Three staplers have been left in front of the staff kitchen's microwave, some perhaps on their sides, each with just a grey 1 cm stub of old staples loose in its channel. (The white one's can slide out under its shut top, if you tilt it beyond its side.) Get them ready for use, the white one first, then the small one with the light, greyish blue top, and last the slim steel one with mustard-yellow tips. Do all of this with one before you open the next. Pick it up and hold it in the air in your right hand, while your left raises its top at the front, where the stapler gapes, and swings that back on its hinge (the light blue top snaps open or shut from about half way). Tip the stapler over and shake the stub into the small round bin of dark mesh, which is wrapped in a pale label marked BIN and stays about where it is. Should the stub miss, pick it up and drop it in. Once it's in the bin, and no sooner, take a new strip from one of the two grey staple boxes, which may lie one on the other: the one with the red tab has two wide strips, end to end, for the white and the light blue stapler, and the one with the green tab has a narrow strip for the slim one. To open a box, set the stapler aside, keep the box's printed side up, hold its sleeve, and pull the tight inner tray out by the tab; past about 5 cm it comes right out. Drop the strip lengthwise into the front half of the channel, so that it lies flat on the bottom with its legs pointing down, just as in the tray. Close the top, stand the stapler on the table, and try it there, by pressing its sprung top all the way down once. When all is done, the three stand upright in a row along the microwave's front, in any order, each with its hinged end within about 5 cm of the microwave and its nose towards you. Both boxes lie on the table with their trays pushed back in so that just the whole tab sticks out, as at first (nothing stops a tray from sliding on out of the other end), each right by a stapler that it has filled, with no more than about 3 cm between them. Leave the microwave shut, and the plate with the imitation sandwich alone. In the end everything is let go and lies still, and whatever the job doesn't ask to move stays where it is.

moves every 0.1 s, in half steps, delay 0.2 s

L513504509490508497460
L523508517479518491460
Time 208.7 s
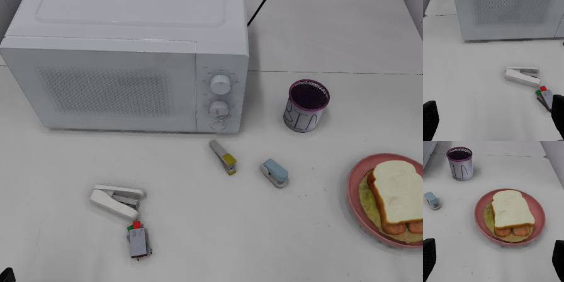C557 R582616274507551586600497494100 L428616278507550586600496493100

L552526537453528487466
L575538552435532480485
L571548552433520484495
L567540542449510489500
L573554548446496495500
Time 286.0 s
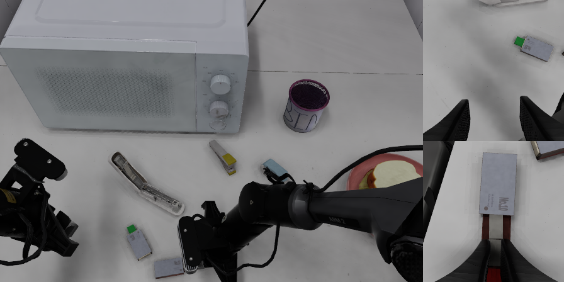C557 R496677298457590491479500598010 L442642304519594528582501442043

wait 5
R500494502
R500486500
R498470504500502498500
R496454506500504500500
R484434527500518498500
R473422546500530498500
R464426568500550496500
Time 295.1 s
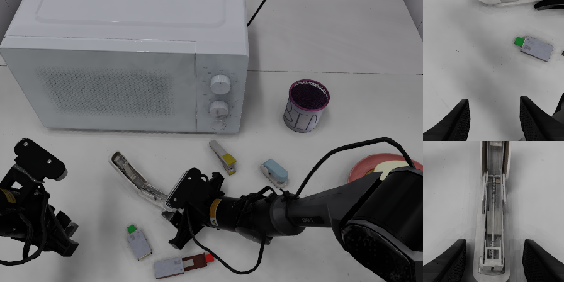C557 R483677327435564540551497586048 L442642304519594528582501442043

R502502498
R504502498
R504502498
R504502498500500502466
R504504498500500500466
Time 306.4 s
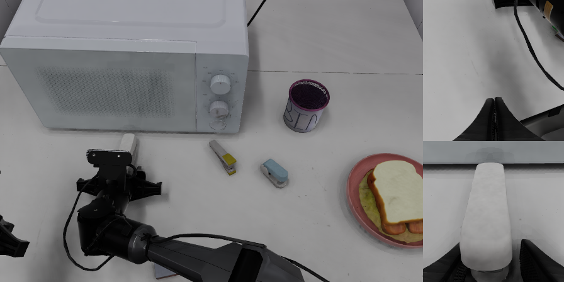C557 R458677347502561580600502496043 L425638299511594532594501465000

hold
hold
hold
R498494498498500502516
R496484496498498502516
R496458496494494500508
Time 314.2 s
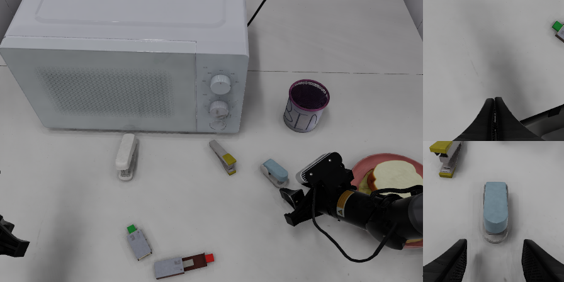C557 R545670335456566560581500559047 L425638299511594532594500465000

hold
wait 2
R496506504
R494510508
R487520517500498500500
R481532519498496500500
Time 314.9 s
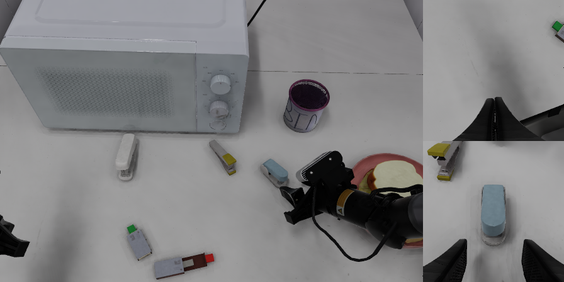C557 R544670336456566561581500558047 L425638299511594532594500465000

R477536523
R477536523498496500500
R483528517
R488522509
R494516502
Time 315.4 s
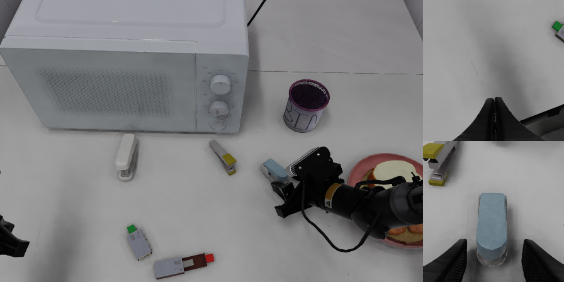C557 R541675341455566561580500560047 L425638299511594532594500465000

R496512498
R498510496
R498510496
R498510496
R498510496
R498506496498498500466
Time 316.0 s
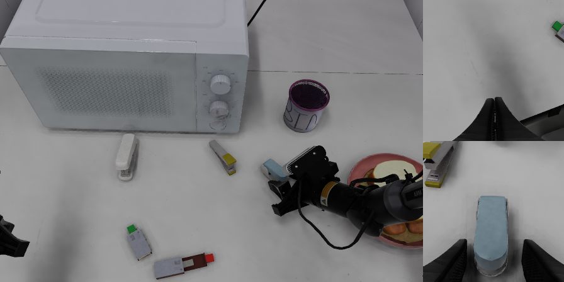C557 R540676342455566560580500560047 L425638299511594532594500465000

R498504498500498500466
R498502500500498500481
R500502500500500500487
R500502498500500500487
R500502498500500498487
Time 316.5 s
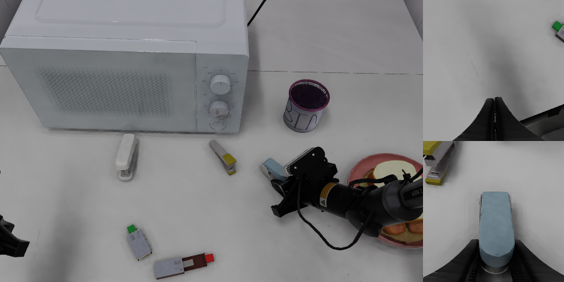C557 R540677342454566560580501560027 L425638299511594532594500465000

hold
hold
hold
hold
R502490498 L516500505498494496540
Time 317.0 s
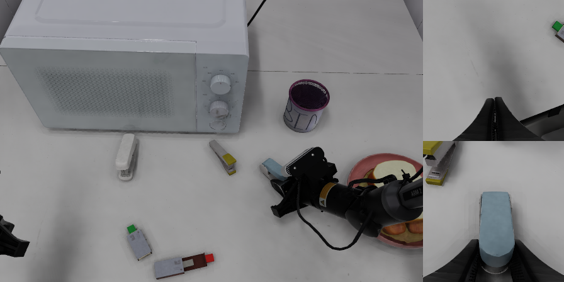C557 R540677342454566560580500560027 L425638299511594532594500465000

R502480498 L531500508496490494540
R489454489504490498490 L565498518491474485531
R475430481510478495490 L590498527487462479511
R450416463521454489490 L614500535478446469500
R433414448529434482490 L627502539474434461500
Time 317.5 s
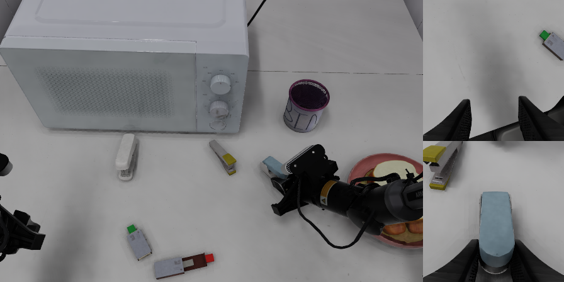C557 R538671341453565560577498564027 L435637301516594529596492475042

R424422436537420476490 L636502538469426456500
R422430433540416474490 L642504538465420452500
R428444442537426478490 L646502537465418450500
R435452452533436484490 L646502537463418450500
R456466471524458493490 L646500537463418448500
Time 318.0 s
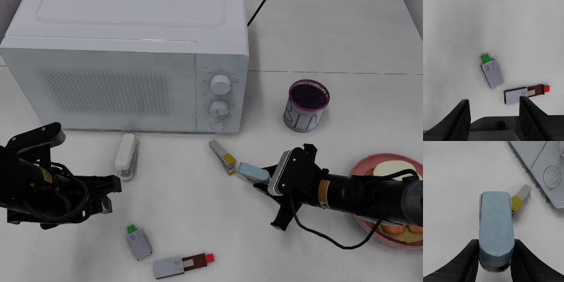C557 R523657330434561544534472590027 L462638308531593519589465528043

R475476485516478497490 L647500539463418448500
R490482497508490500490 L649500539465422450500
R496484502506496502490 L649500541467426454500
R498484504 L638498538472436460500
R498484504 L626498535476446465500
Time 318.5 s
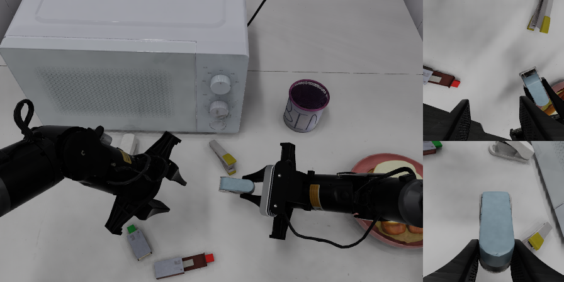C557 R518655325430561537516463592027 L490639315549585519549455575043

R498484504 L586500523485464477500
R498488504 L551500513491480487500
R498492504 L522500507496492494500
R498496502 L510500503
L506500502
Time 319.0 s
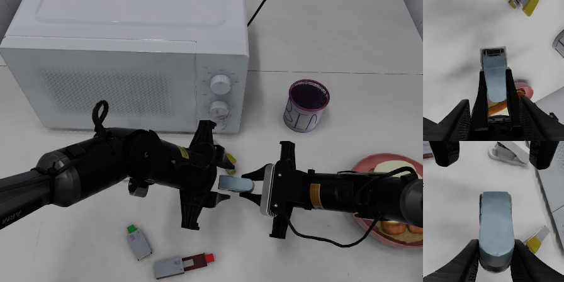C557 R517653326429560537515462591027 L509640320557579524517460590043

L504500500
L504500500
L504500500
hold
hold
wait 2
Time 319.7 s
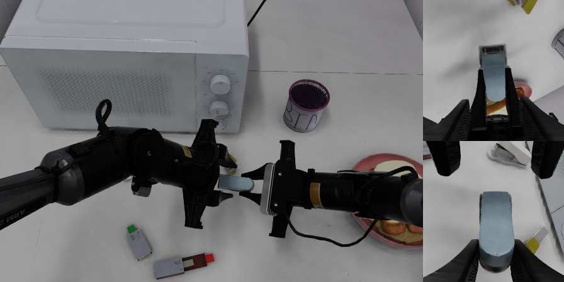C557 R517653326429559537515461591027 L510640320557578524516461590043

hold
L504504504
L510508505
L519518509500498500500
L525524511
L527528510
L527530510
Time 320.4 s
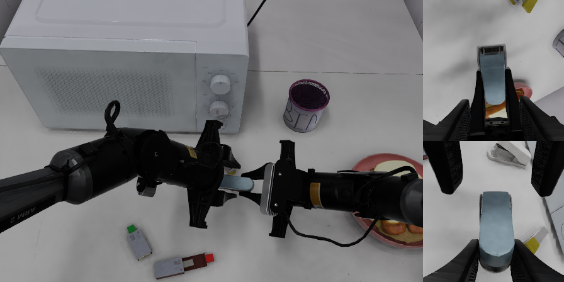C557 R517653326429559537516462591027 L513642322557578524516461591043

L519522509
L512514505
L506506504
hold
hold
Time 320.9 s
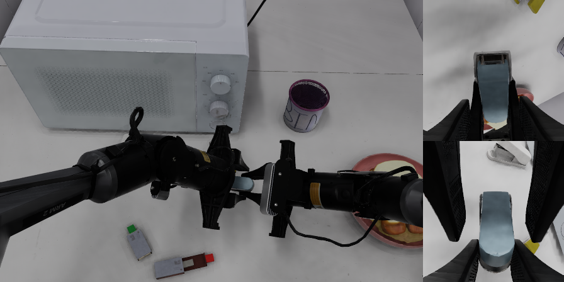C557 R517653326429559537516462591027 L516647323557579524514461591043

hold
hold
hold
L500498500500500500476
L500498500500500500476
L500500500500500500489
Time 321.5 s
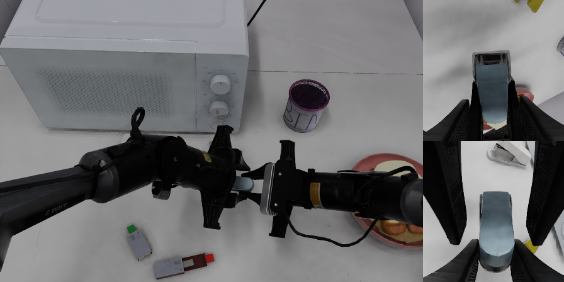C557 R517653326429559537516462591027 L516647323557578524515461591037

hold
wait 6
L498498498500500498500
L496496498
R502502500500500504490 L494492496500504494500
L492488494500506492500
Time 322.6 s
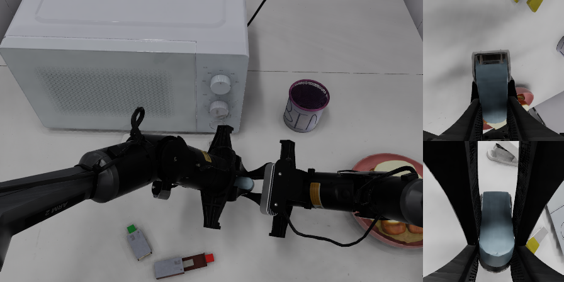C557 R517653326429559537516461591027 L517647323557578524515461591022

R500504498500500508490 L487486491498508492500
R500508496498500508490 L483488489498506492500
R502510494498500508490 L481488487496508492500
R504512496498500506490 L481488485496508492500
R506514496496502506490 L481490487496508492500
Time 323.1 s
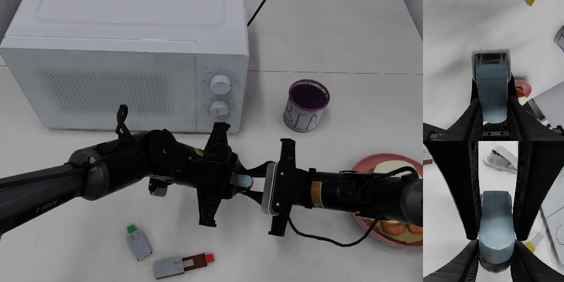C557 R516651326426555538517460590027 L516645323563575523516459590022

R510518497496502504490 L479492487496508492500
R512520497496502504490 L475494489494510492500
R514522497496504504490 L473494492496510492500
R516524499 L471496492496510492500
R518526499498504500490 L470498494496508492500
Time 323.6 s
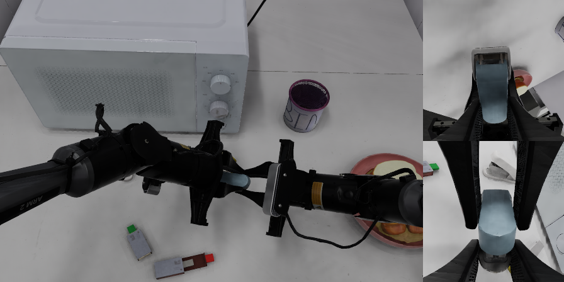C557 R515650326421549538519461590027 L514642322569570518518460590022

R522526501498504500490 L468500496496508492500
R524528501496504500490 L466502498496508494500
R526530502496506498490 L462506500498508494500
R526530502496506498490 L460508502498506494500
R528532504498508496490 L458512506498506496500
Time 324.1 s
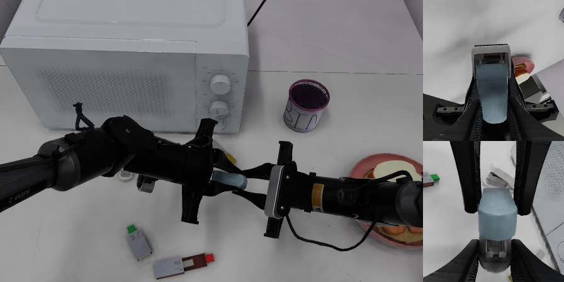C557 R513650325418544537520461590027 L512640321574566512520461590022

R530534504498508496490 L456514509498506496500
R530534504496508496490 L457518511498506498500
R530536504496508496490 L457524511498504498500
R526530500496506496490 L462526508
R520522499496504498490 L470524506498502502500
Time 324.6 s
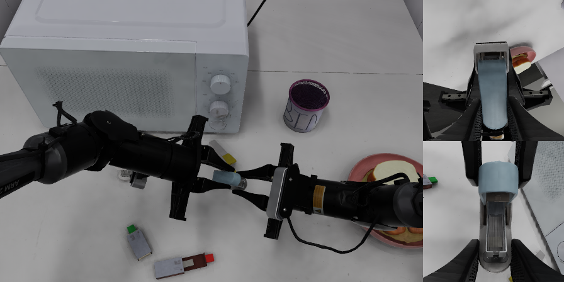C557 R515652326417541538522461589026 L508639322580560507522461589022

R518520497496504498490 L474522506
R516518497494504498490 L478520503
R514514499496504498490 L478518503
R510512499 L480516503
R506508500 L484514503
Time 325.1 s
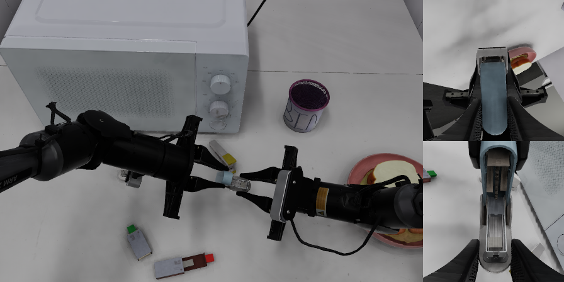C557 R516653326417541539523461589026 L507640322580559506522461589022

R504506500 L490510501
L496506498500502500517
L498504500500500500518
R496498500 L504498496500502498509
R490494497 L510494493
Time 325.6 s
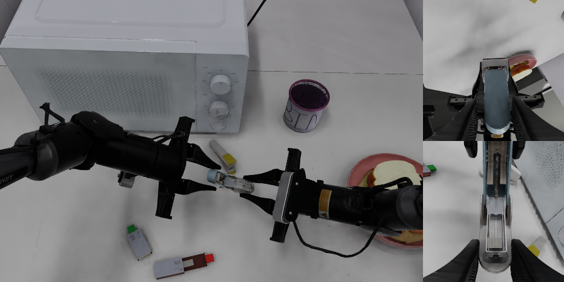C557 R518655326419542540524462589026 L503643323579561507522462590034

R490494497 L512494493
R492496498 L510494493
R492496498 L508494494
R494496498 L506494498
R496496500 L506494498
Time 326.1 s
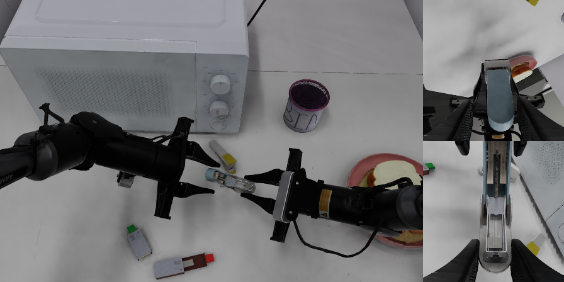C557 R518655326419543540525462589026 L503643323579561507523461589039

R498496502 L504496498
R498496502 L502496500
R498496502
R498496502
R500496502
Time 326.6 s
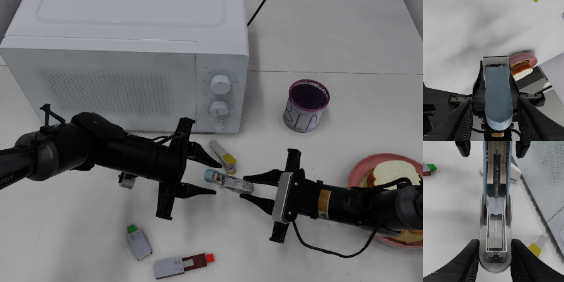C557 R518655326419543540524462589026 L504642323579561506523462590039

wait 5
L492494500
L484488499
R507492518492508504490 L468478496
R514486533484518507490 L454466495
R530476562469540518490 L443470487504506506500
R545470587455560525490 L441482479509512512500
R556466603448574535490 L426500464522532525500
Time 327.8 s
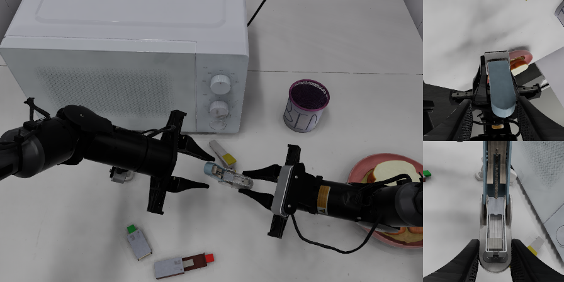C557 R517653328419541541529467590026 L500638324580559507522460589039

R556466601448578541490 L411508459536548534500
R554470593453578549490 L403514458549562541500
R551470589457578553490 L401518460555570545500
R547470583465578558490 L406520464557574547500
R545472581470576560490 L408518465559574547500
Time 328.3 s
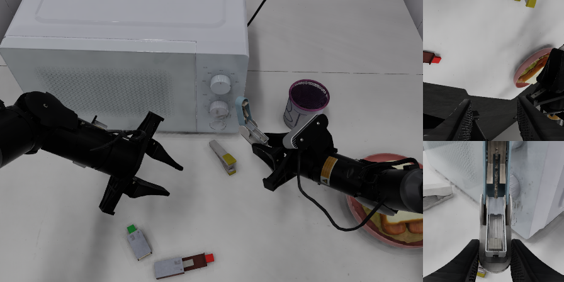C557 R527646347434538565572510568026 L485636318570572500552450569039

R545476579478576563490 L408518467559574547500
R545484579482574565490 L408520469559572547500
R547488579490574567490 L408520471559572549500
R547484579498574566490 L408520473559572549500
R549480583510574566490 L405518478561572546500
